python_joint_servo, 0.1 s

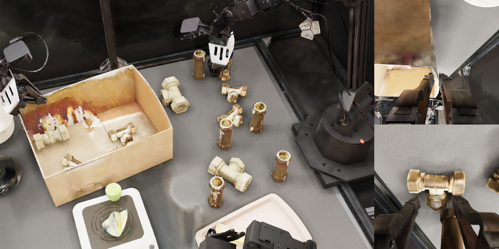R joints -60 14 27 2 36 -39, 350 -266 17, 16 13 -98, -91 40 -10, 44. L joints 61 -6 43 122 -36 -86, 271 194 123, 14 -67 -73, 98 19 1, 6. Camera -609 108 1022, 61 -19 -77, -29 -96 0
right.servo_j([-1.054, 0.237, 0.478, 0.029, 0.626, -0.677])
right.gripper.move(0.044)
left.servo_j([1.060, -0.111, 0.742, 2.134, -0.632, -1.496])
left.gripper.move(0.006)

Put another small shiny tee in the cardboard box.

right.servo_j([-1.054, 0.237, 0.479, 0.030, 0.625, -0.681])
right.gripper.move(0.040)
left.servo_j([1.064, -0.100, 0.744, 2.156, -0.634, -1.495])
left.gripper.move(0.000)
